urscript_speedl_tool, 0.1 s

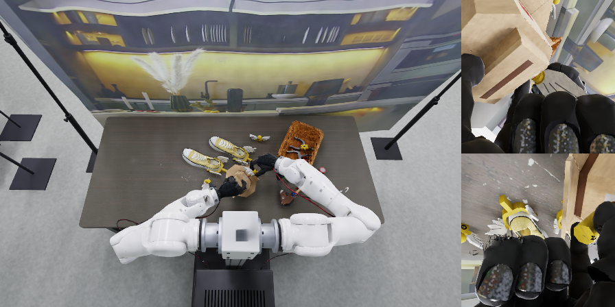R 136 1171 512, -63 66 -42, 33 -26 -91, 16, tips 10 -144 199, 8 -164 192, 2 -128 109, 15 -127 98, 24 -125 89. L 50 1189 459, 32 85 42, 77 -49 41, 41, tips -22 133 195, -12 180 190, -18 123 105, -6 123 92, 0 126 80. Camera 1347, 1 88 47, 100 -2 0

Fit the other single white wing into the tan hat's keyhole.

speedl(in_tool([0.000, -0.003, 0.023, -0.05, -0.06, 0.03]), a=5) # right
rq_move(255) # right
set_thumb([0.000, 0.000, 0.000]) # right
set_index([0.000, 0.000, 0.000]) # right
set_middle([0.000, 0.000, 0.000]) # right
set_ring([0.000, 0.000, 0.000]) # right
set_little([0.000, 0.000, 0.000]) # right
speedl(in_tool([0.000, 0.000, 0.000, 0.00, 0.00, 0.00]), a=5) # left
rq_move(255) # left
set_thumb([0.000, 0.000, 0.000]) # left
set_index([0.000, 0.000, 0.000]) # left
set_middle([0.000, 0.000, 0.000]) # left
set_ring([0.000, 0.000, 0.000]) # left
set_little([0.000, 0.000, 0.000]) # left
